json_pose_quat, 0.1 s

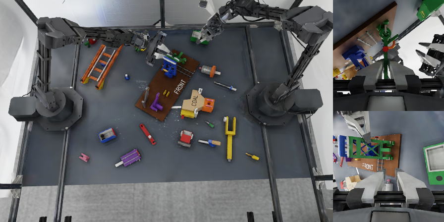R 274 -162 109, -21 64 -74, 75 -38 -54, 20. L 221 -32 82, -22 -89 -41, 69 -44 58, 8. Camera -319 -13 968, 30 1 -95, -2 -100 -1
{"right": {"position": [0.274, -0.162, 0.109], "rotation": [0.353, -0.829, -0.430, -0.057], "gripper": 0.020}, "left": {"position": [0.221, -0.032, 0.082], "rotation": [0.459, 0.797, 0.265, -0.290], "gripper": 0.008}}

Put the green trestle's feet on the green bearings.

{"right": {"gripper": 0.019}, "left": {"position": [0.221, -0.033, 0.080], "rotation": [0.458, 0.797, 0.264, -0.290], "gripper": 0.000}}
